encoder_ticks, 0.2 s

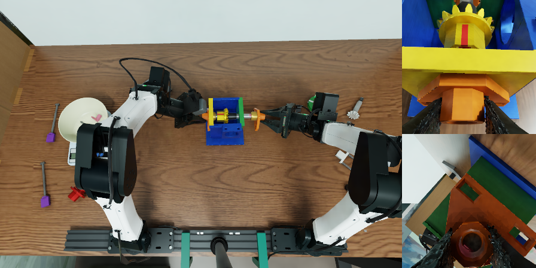R joints -6 111 51 4 -65 79, 387 -148 85, 36 86 -35, -72 2 -69, 27. L joints -9 117 79 -39 52 74, 386 59 96, 2 -80 -60, -100 -3 1, 27. Camera 68 33 799, 34 4 -94, 0 -100 -4
1974,3310,2627,2092,1313,2949,27,1946,3377,2945,1603,2643,2890,27

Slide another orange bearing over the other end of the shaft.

1978,3308,2628,2095,1316,2948,0,1946,3377,2945,1603,2643,2890,0
